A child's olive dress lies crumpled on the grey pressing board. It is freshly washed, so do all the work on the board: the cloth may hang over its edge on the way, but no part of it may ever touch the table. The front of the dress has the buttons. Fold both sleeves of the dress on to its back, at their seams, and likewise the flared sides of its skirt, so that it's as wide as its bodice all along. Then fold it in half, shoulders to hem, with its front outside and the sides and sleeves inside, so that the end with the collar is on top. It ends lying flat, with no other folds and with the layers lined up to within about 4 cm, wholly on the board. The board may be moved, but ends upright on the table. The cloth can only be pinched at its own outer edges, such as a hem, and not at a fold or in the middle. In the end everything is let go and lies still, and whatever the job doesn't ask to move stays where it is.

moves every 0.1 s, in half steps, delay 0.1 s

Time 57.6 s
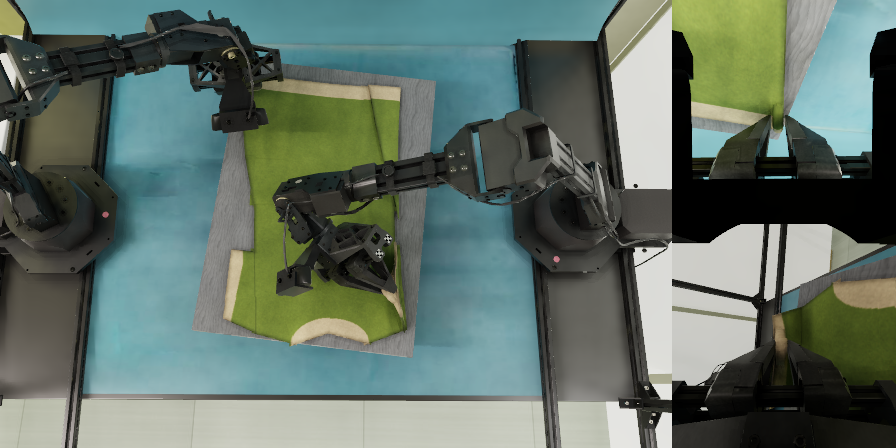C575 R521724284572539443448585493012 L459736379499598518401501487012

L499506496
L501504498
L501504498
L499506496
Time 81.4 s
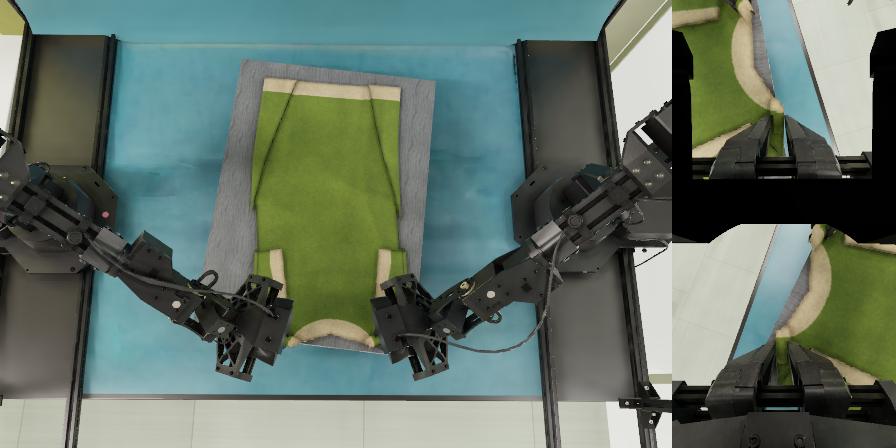C575 R517735266445581480469502595012 L481735266557580482471500404012

R504512441 L495506443
R506508417504496499500 L493504423502502501500
R514510430504494499500 L497502443
R513496436502494499500 L502480448501502496500
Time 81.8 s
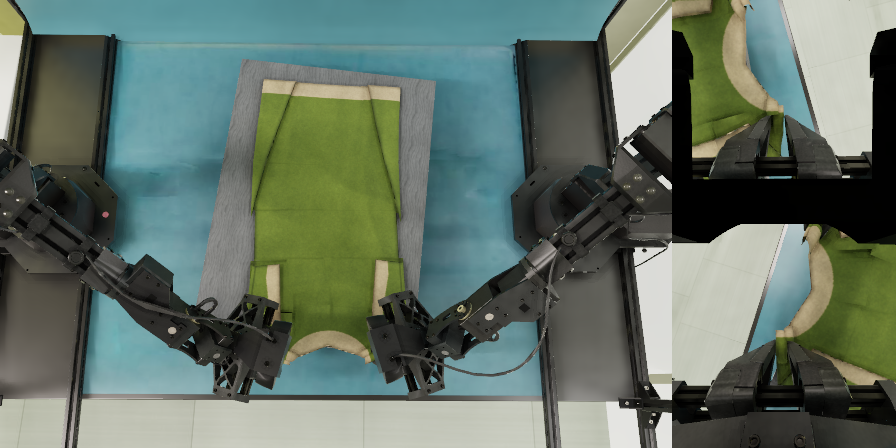C575 R516735258445581482470501595012 L478737258555582484471501404012

R505482443501498502500 L511458443497500490500
R499444465498500509500 L511428464496500487500
R501412487496500516500 L506406486495502483500
R501396533495502518500 L510390535494498479500
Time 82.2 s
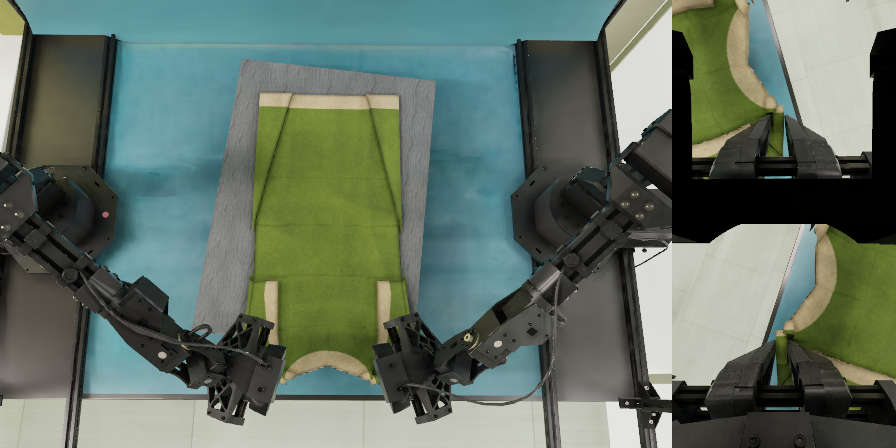C575 R517733252445582483470499595012 L478734252557581485471502404012

R498390567493504521500 L514382571494494477500
R500394589493506521500 L510390595494492479500
R498398598491508519500 L510392601492492479500
R499392587488510516500 L504386590487492483500
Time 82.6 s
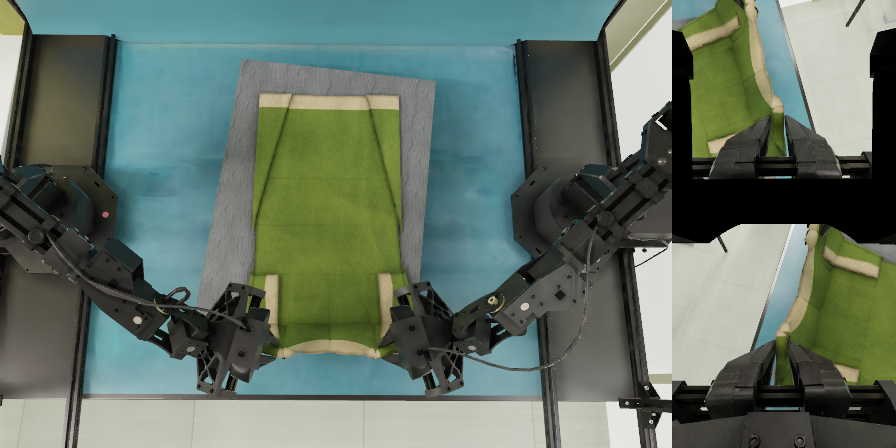C575 R517715265435574482473499596012 L478715266567573485475502403012

R499388579483510515500 L502380581483490484500
R499394579480512512500 L500386583479488485500
R499398585477512513500 L498394590477490486500
R498418582475512509500 L498414590476490490500
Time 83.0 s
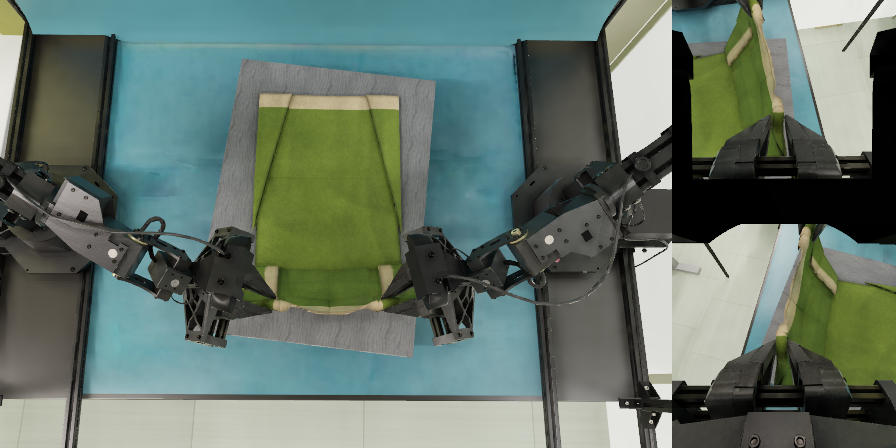C575 R517698280429567479479507597012 L478697280572566481480494402012

R498434573475512507500 L500430583475492492500
R498446567476510505500 L500442575476494494500
R498456567476508505500 L500454575476494494500
R497462571474508505500 L501460579474492495500
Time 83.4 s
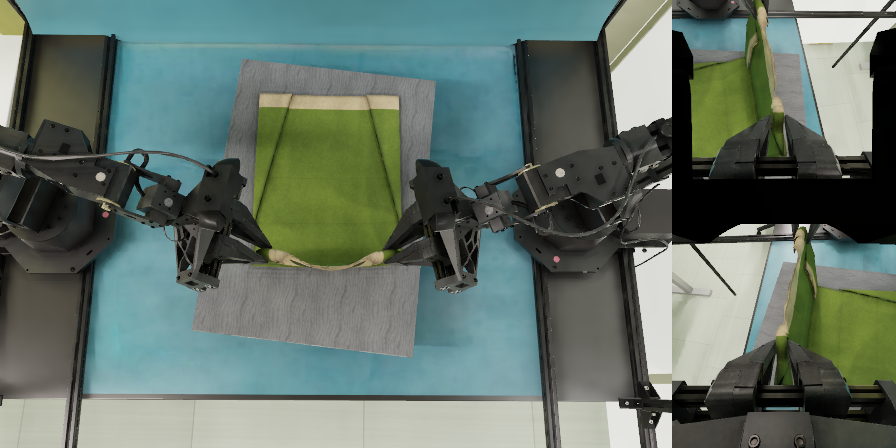C575 R517688293426562475484519597012 L477688294575562475482482403012

R498470561476508505500 L502466566478494494500
R498478561474504503500 L500472568476496496500
R499480563471500502500 L497476571472502497500
R498484552477502500500 L500480558477500498500
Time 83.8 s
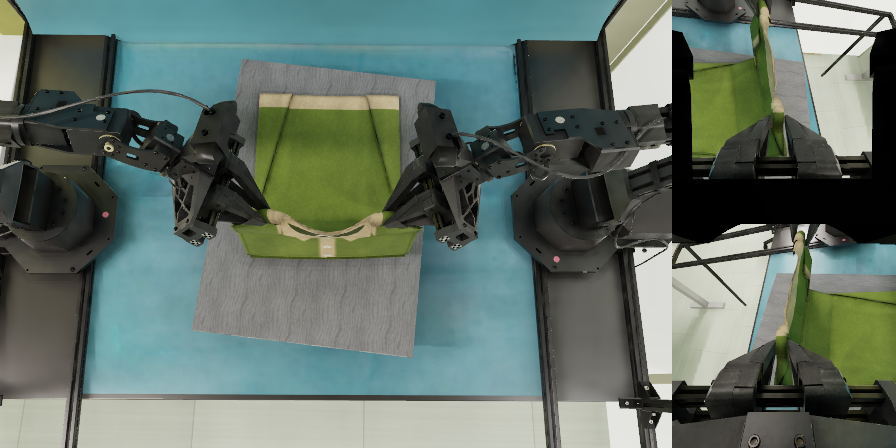C575 R516685305424558469485531594012 L477685306575557468482470406012

R498488552475502501500 L503482562475500499500
R500490552473496501500 L503488563475504499500
R498494569469498500500 L507490577472504497500
R498502575469500500500 L509492585470502498500
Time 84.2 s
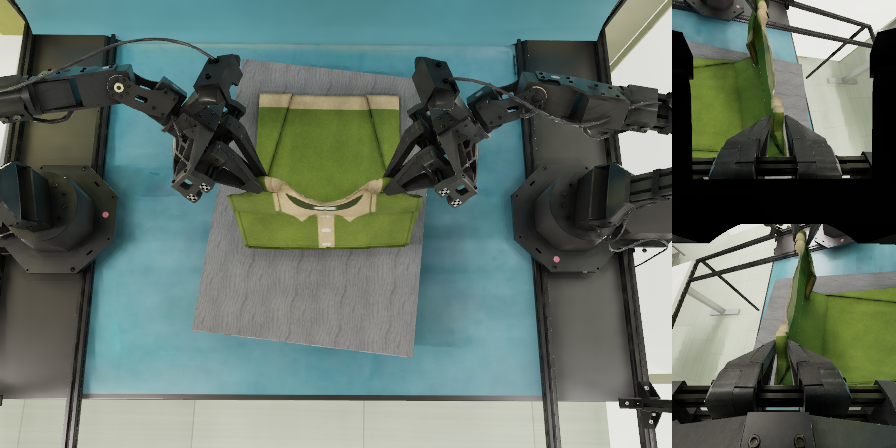C575 R516684317424553461486544589012 L476685318574553459482457412012

R499508571469498502500 L510496582470504496500
R498510569468496503500 L512496582472506495500
R500506544476496503500 L512490557480504495500
R500510544478496502500 L511496555482502495500
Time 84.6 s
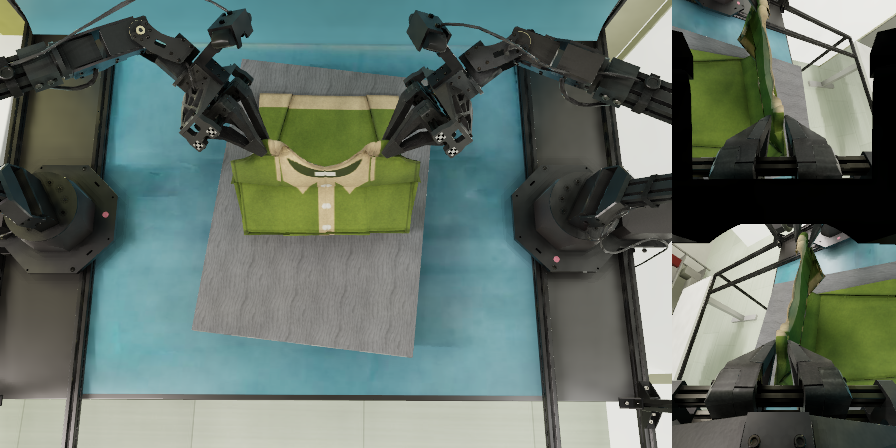C575 R517686329424547454485556581012 L476688330572548450481444420012

R499520548476494505500 L512508559479504493500
R499528565472496504500 L511516576475502492500
R498516546480498503500 L510504557483500492500
R499522540481498505500 L508510552486500494500
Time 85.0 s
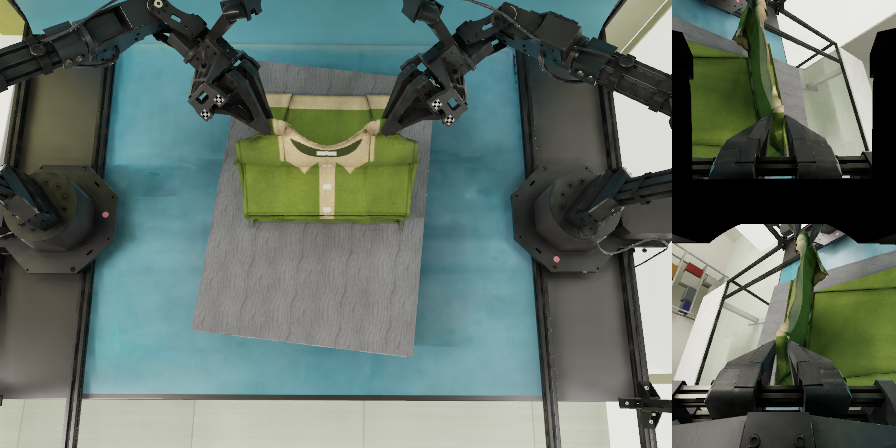C575 R517692340425540447485568572012 L477693341571540443481433429012

R497530542479496506500 L509520554483502492500
R500540558474498505500 L508532564478502494500
R499524542483498505500 L506516552484498494500
R498528536483498507500 L509518545485498492500
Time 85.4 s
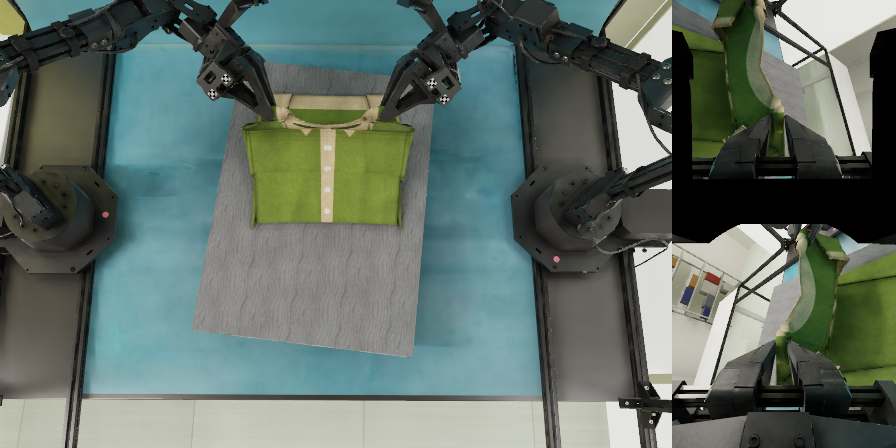C575 R517699347426534442484575564012 L477700348570534438480425436012

R496536537481498507500 L509530547483500492500
R496546547477500506500 L508542558479500493500
R498526536485500506500 L507522546488498493500
R497524532490500507500 L508520543490496493500
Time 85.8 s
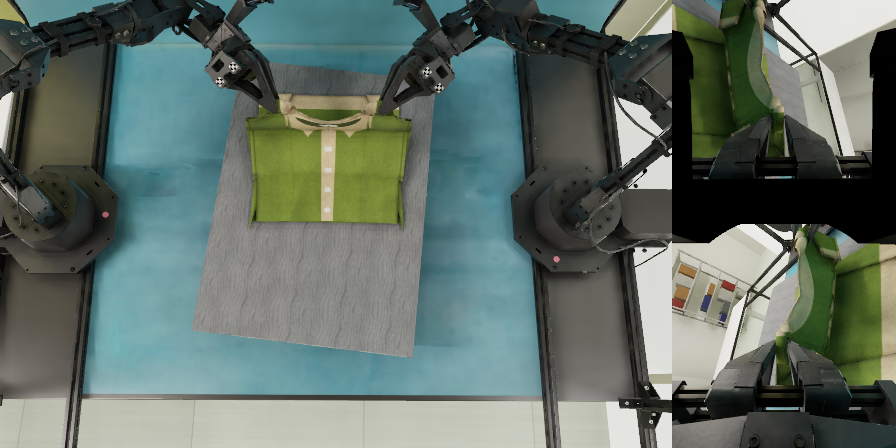C575 R518708355425526439484583554012 L478709355570527434481418446012

R495524533491500507500 L509520541492498492500
R495526535490502507500 L507524542492498492500
R497512526494502508500 L505508534496498493500
R496508522496500507500 L504504530498496492500
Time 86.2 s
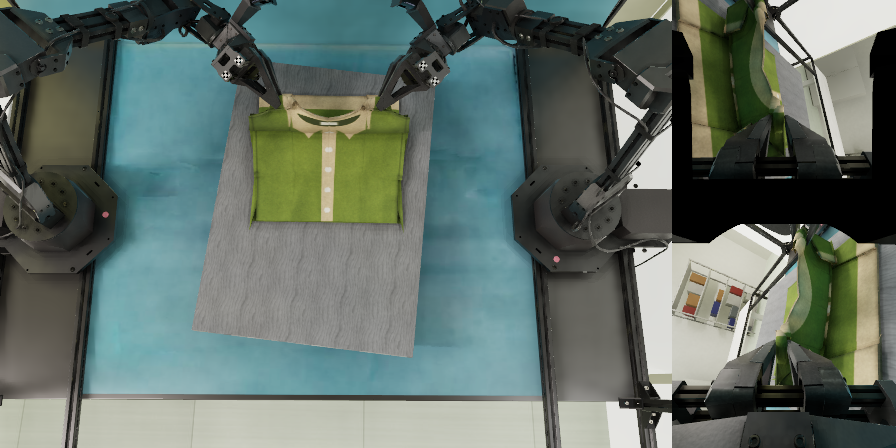C575 R518715359425522438485586549012 L478716360571523433482414452012

R495506518495500505500 L506502528498496492500
R495504518498500507500 L506502528498498492500
R497502518498500507500 L505498526500498492500
R498498515498500507500 L505498524500498492500
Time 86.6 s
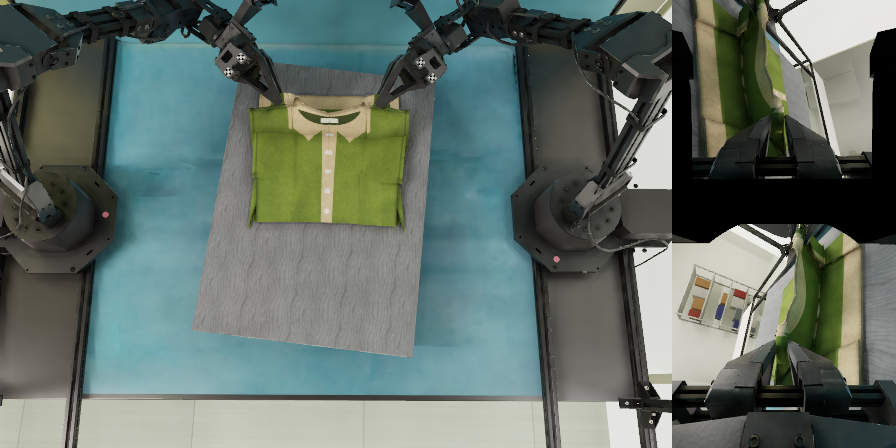C575 R518718362425521438485587547012 L478719362571521433483413454012

R497498513500500506500 L504498522500498494500
R497498513500500506500 L504498522500498494500
R496498514500500506500 L504496522502498493500
R496494509500500506500 L503492520502498493500
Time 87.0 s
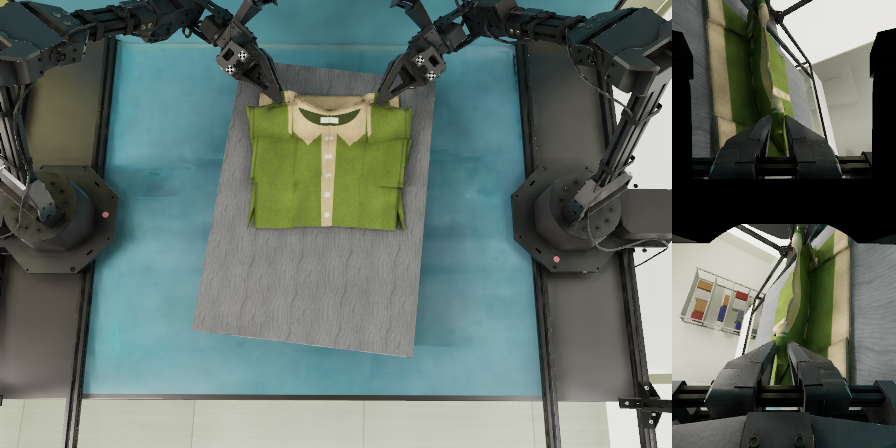C575 R518720364424520438486588545012 L478721365572520433483412455012

R495490505502500508500 L504490515502498491500
R495486504502500508500 L505486511502500493500
R497486503502500508500 L505486509504500493500
R497486503502500506500 L505484509504500493500
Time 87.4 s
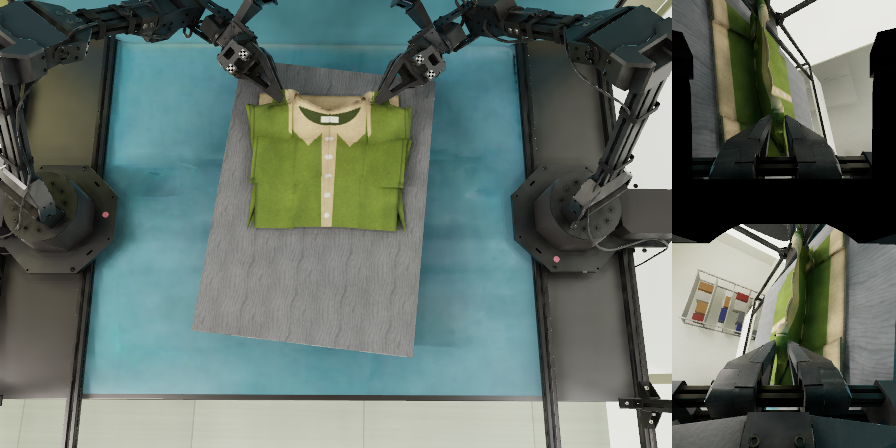C575 R518721365424519438486588545012 L479722365572520433483412456012

R496488501502500506500 L503486510504500493500
R496488501 L502488508502500493500
R498490501 L502490508
R498492501 L501494504
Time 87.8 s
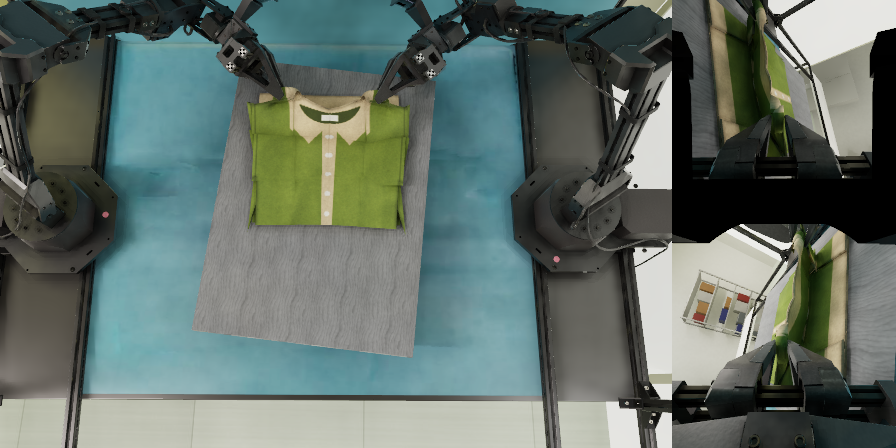C575 R517720365423518438484588545012 L479720366572519433481413455012

hold
hold
hold
hold
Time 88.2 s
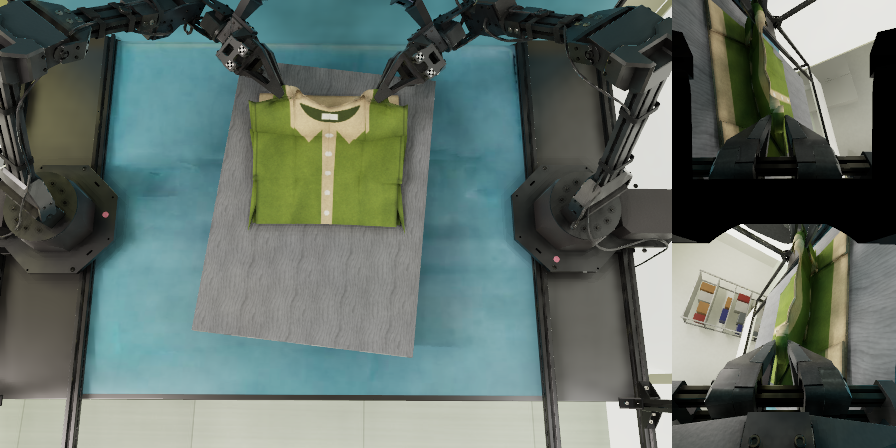C575 R517720365423518438484588545012 L479720366573518434480413455012

hold
hold
R500498500500500500514 L501500502501500502514
R499498502500500500512 L501498504500500500513
R498496507507500502517 L502496508508500498518
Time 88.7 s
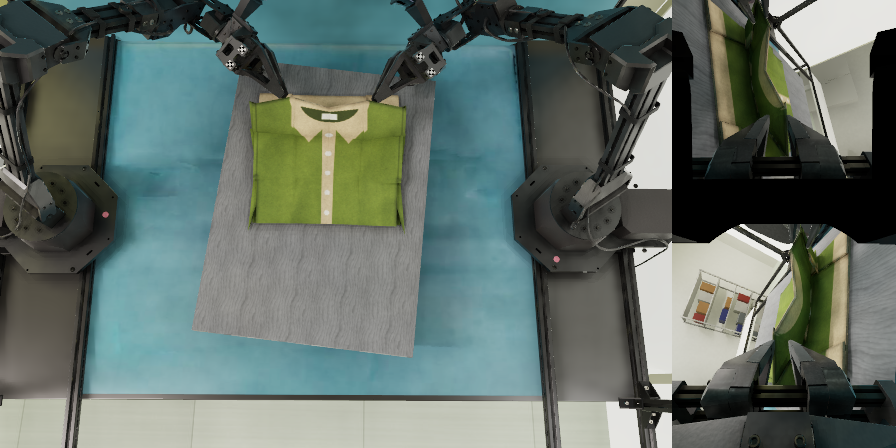C575 R517719365423518438484588545023 L479720367573518434480413454024

R496494509514500504510 L503496510513500496511
R509484516525498508506 L494484516525500491505
R519474522532500510500 L485470521532500487500
R523466516535502500500 L477456515538498496500
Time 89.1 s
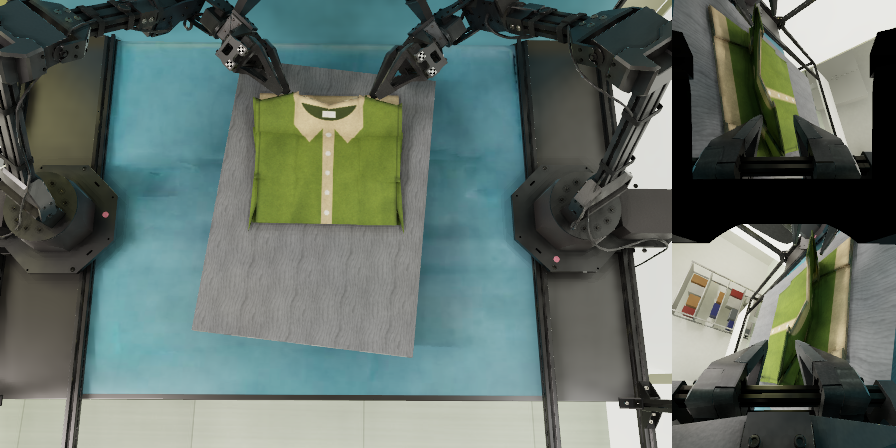C575 R517717366423521439479582554033 L479719369573521435477418448034

R524462510537504490500 L474448505541496505500
R525464499537504485500 L471450494543496511500
R525468493536504482500 L468456488539496514500
R527472492536504482500 L463462485537496515500
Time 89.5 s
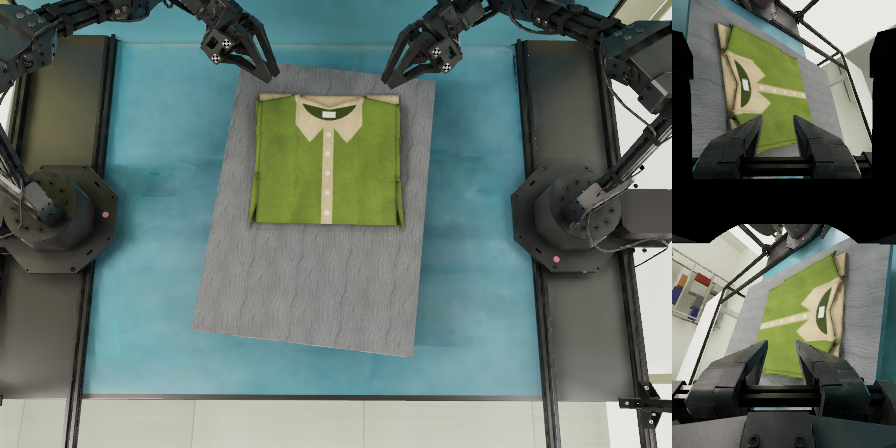C575 R522709368423539449484565574033 L474710371574540445480435427034

R530474488534502482500 L461466486537496515500
R531480485534502480500 L458470485538496516500
R533484485534504480500 L455476481538496516500
R537490483534504480500 L453478480538498516500
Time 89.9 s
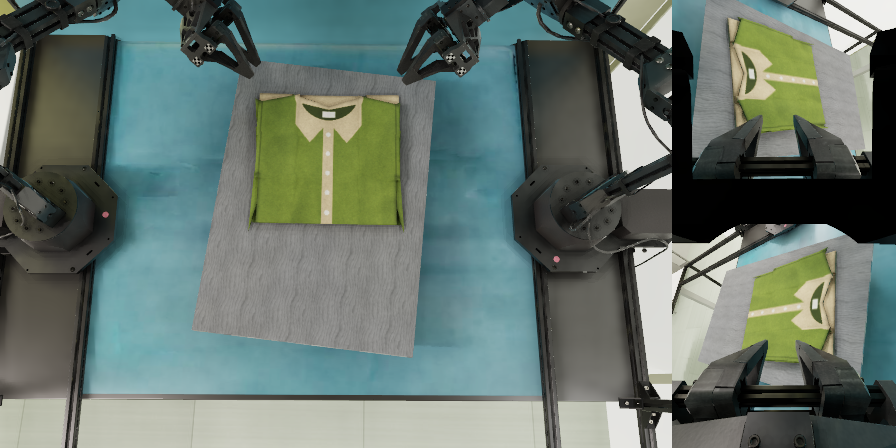C575 R527703366427555460490550586033 L468704370571555457487450414034

R539492485534504480500 L448480479538498516500
R543494484532504481500 L445482480539496514500
R547494483532504481500 L440486479537496515500
R548498485530504481500 L440490479535496515500
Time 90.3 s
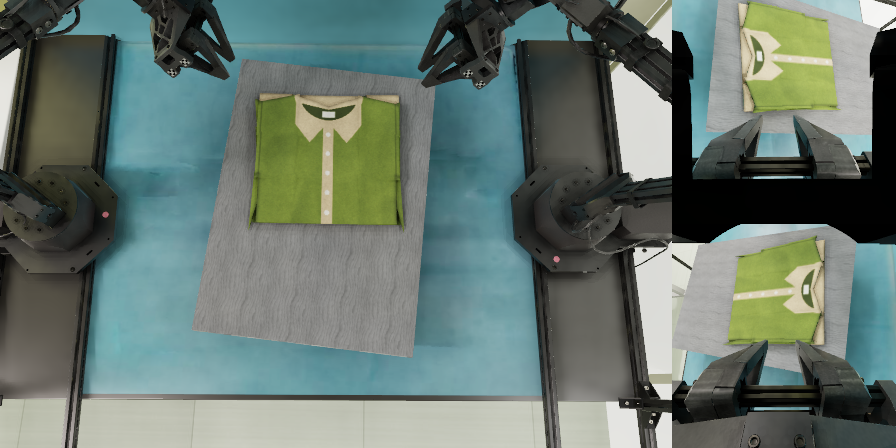C575 R535698363432569476496529596033 L458700368567569473491471405034

R544502486526504482500 L445494482531496514500
R537508490520504484500 L454496486524496512500
R529510492515504487500 L461502488519496509500
R522512496511504489500 L468504490515496508500
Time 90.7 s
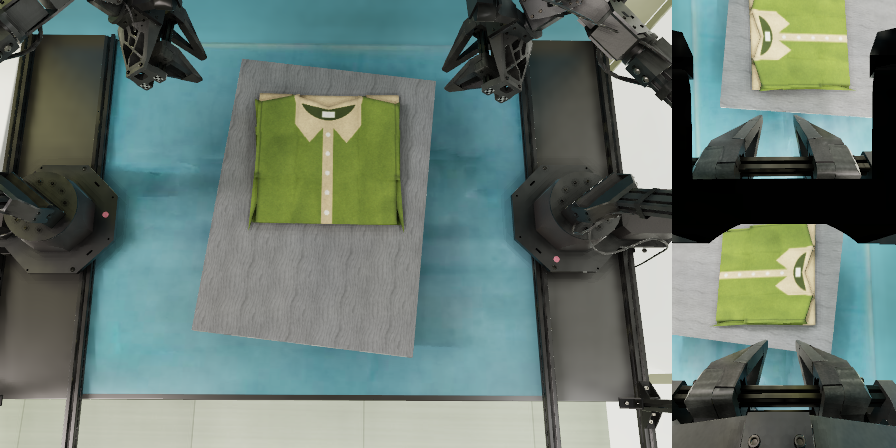C575 R544695360438578492499510600033 L448696365562578489495491401034

R515514496508504492500 L476508490510498507500
R512516499504504493500 L481508493508498506500
R510516499502502493500 L484508494507498504500
R510516499502504493500 L484508496507498504500
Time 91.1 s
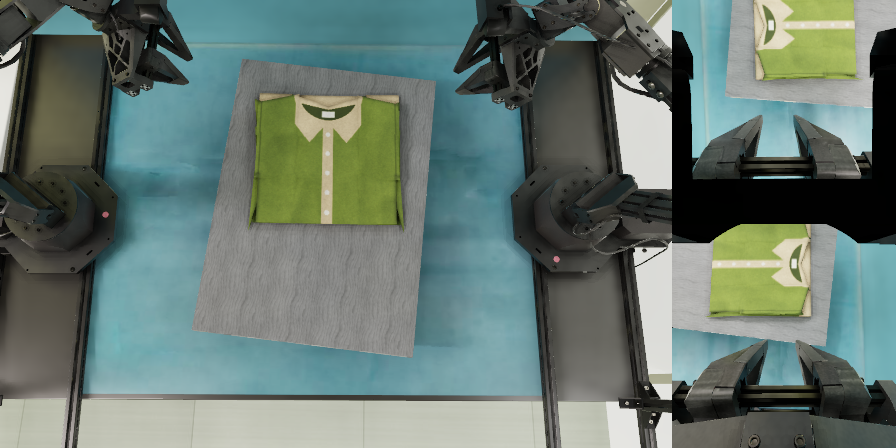C575 R547695359440580497499503600033 L444695364560580495495498400034

R510516499502504493500 L486508494505498505500
R508516500502504493500 L486510496506498507500
R502518501500502494500 L491510496504498505500
R499518502496502495500 L497512497
